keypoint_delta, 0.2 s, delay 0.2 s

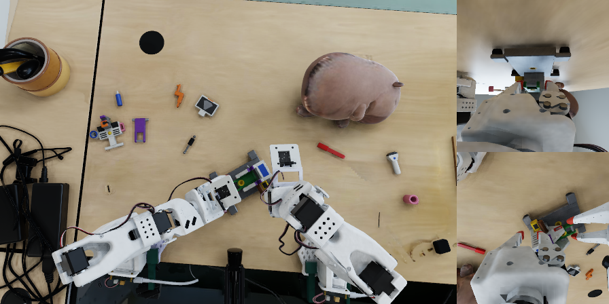R 85 583 -9, -8 99 12, -100 -8 -4, 19. L 3 623 3, 75 57 33, -42 1 91, 29. Camera 669, 0 99 12, 100 0 0

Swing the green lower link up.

R536500490489502485515498533 L502497499502501496498501505
